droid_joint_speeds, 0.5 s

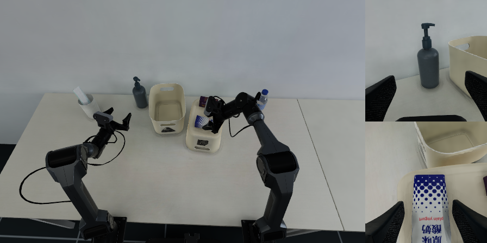R joints 11 114 -99 36 67 -77, 429 -99 193, 15 57 -81, 97 -24 1, 66. L joints 16 117 -48 39 -64 -10, 492 315 160, 94 -31 -12, -31 -95 -1, 92. Camera -81 -6 952, 56 2 -83, 2 -100 -1

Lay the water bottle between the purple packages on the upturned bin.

[-0.13, -0.26, 0.18, -0.02, -0.35, 0.32, 0.29, 0.00, 0.00, 0.00, 0.00, 0.00, 0.00, 0.13]
